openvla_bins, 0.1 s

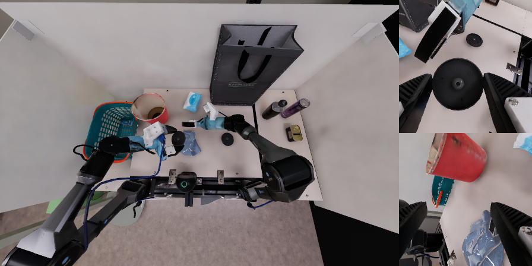R -53 -51 597, -90 -3 43, 43 -14 89, 93. L -100 26 512, 73 -7 68, 42 82 -37, 72. Camera 690, 0 -28 -96

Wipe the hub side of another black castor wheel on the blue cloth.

125 124 118 119 123 132 254 128 123 119 128 136 119 148
